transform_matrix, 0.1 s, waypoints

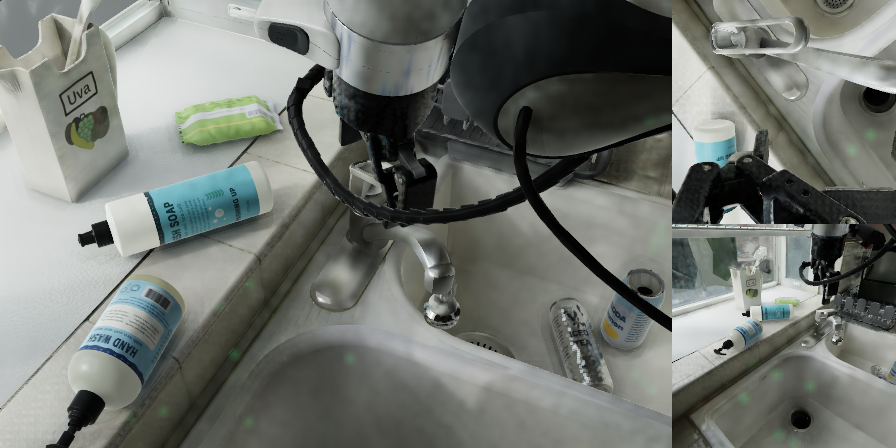R 590 80 162, 18 -25 -95, -77 57 -30, 87. Camera 379 522 569, 35 -64 -68, -87 -49 0
matrix: -0.614 -0.768 0.182 0.590 -0.784 0.568 -0.250 0.080 0.089 -0.296 -0.951 0.162; gripper: 0.087

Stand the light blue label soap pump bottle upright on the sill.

matrix: -0.423 -0.883 0.204 0.639 -0.885 0.354 -0.303 0.137 0.195 -0.309 -0.931 0.162
